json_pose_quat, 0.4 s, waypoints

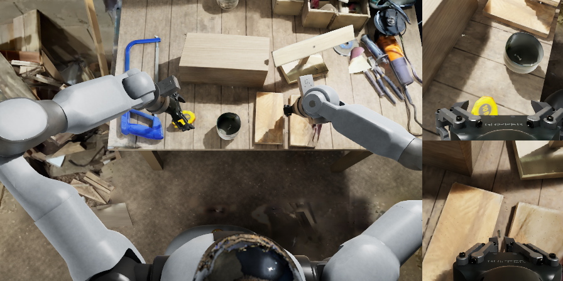R 540 -242 34, 31 6 -95, 21 -98 0, 11. L 498 110 100, 12 -44 -89, -94 -33 4, 101. Camera 67 42 1169, 30 0 -95, 0 -100 0
{"right": {"position": [0.540, -0.242, 0.034], "rotation": [0.017, -0.982, -0.102, -0.157], "gripper": 0.011}, "left": {"position": [0.498, 0.110, 0.100], "rotation": [0.149, 0.796, -0.559, 0.179], "gripper": 0.101}}

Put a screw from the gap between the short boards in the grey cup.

{"right": {"position": [0.547, -0.241, 0.005], "rotation": [0.016, -0.982, -0.102, -0.155], "gripper": 0.010}, "left": {"gripper": 0.102}}
